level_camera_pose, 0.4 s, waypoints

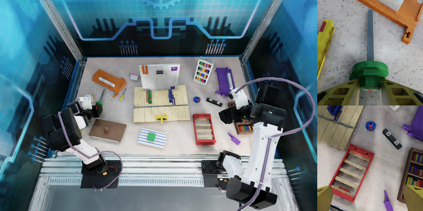R 300 689 350, -24 81 53, 91 0 41, 74. L -384 913 498, 19 60 78, 96 -26 -4, 21. Camera 942, -2 88 48, 100 2 0
R575672337476581553591500541074 L404728374519560578596474496021

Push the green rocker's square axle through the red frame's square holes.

R574687340479596519596517521043 L405720374519562576596473498000
